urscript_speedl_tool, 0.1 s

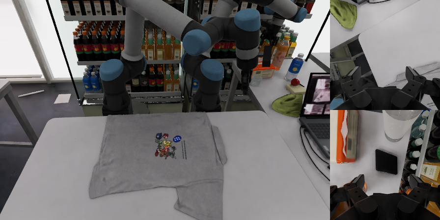R 695 605 1384, -17 98 -5, -25 1 97, 85. L 342 480 719, 28 95 10, -34 20 -92, 85. Camera 738, 1 65 76, 100 -1 0

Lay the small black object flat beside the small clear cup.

speedl(in_tool([-0.001, 0.000, 0.052, 0.00, 0.00, 0.00]), a=5) # right
rq_move(1) # right
speedl(in_tool([0.000, 0.000, 0.000, 0.00, 0.00, 0.00]), a=5) # left
rq_move(0) # left
